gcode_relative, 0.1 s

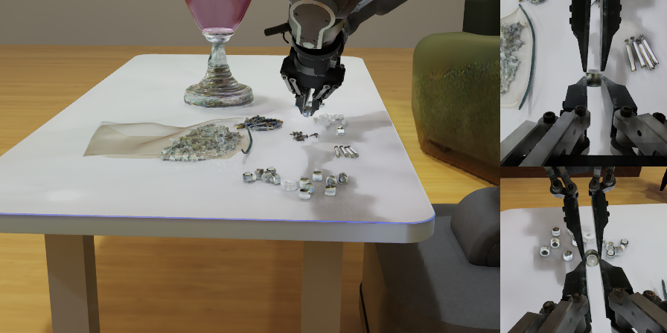R 271 133 92, 16 89 -43, 98 -10 15, 13. L 273 155 91, 5 -69 -72, -98 10 -16, 14. Camera 286 1347 365, 6 -95 -30, -100 -7 0

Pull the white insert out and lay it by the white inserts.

T1 G91 G1 X0.5 Y0.5 Z0.0 A0.3 B0.1 C-0.2 S0.0
T2 G91 G1 X0.0 Y0.0 Z0.0 A0.0 B0.0 C0.0 S0.0
